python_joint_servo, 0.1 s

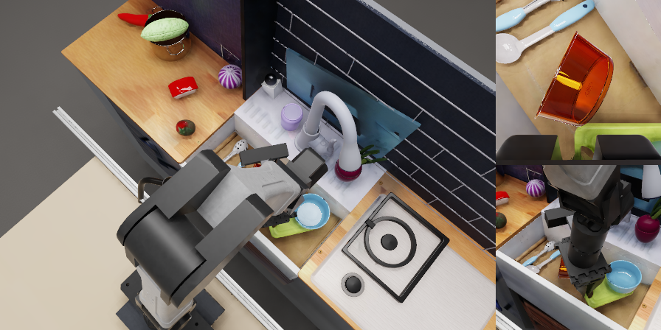R joints -2 107 46 -25 -11 -58, 259 -14 -44, 7 20 -98, 83 -56 -5, 6. Camera 113 -87 762, 24 23 -94, 69 -73 0
arm.servo_j([-0.042, 1.861, 0.796, -0.442, -0.200, -1.011])
arm.gripper.move(0.006)

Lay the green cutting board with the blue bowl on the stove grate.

arm.servo_j([-0.061, 1.773, 0.769, -0.460, -0.212, -0.971])
arm.gripper.move(0.000)
